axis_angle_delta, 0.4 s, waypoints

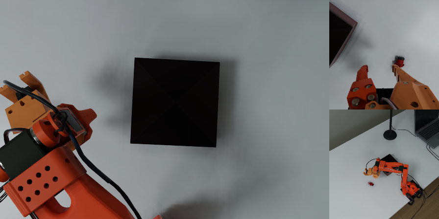R 172 133 76, 6 5 -100, -61 79 1, 39. Camera 189 26 477, 3 -3 -100, 3 -100 3

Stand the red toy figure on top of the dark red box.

position: 0.6 2.5 -0.8; rotation: -0.13 0.24 -0.96 16.3; gripper: 3.8
